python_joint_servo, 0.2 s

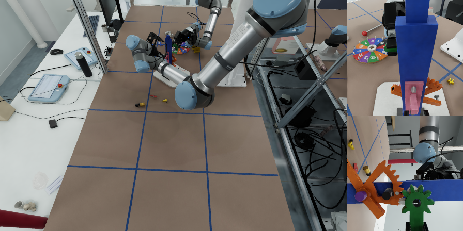R joints 18 -65 81 21 65 -75, 437 -57 233, 61 79 0, 3 -3 100, 18. L joints -52 -136 -70 -133 -167 48, 499 87 237, -46 -56 -69, -77 63 0, 22. Camera 383 1114 1006, 2 -57 -82, -100 -4 0
right.servo_j([0.307, -1.133, 1.412, 0.370, 1.142, -1.308])
right.gripper.move(0.018)
left.servo_j([-0.910, -2.367, -1.229, -2.324, -2.917, 0.845])
left.gripper.move(0.022)

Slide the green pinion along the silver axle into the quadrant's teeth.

right.servo_j([0.313, -1.117, 1.398, 0.362, 1.147, -1.302])
right.gripper.move(0.000)
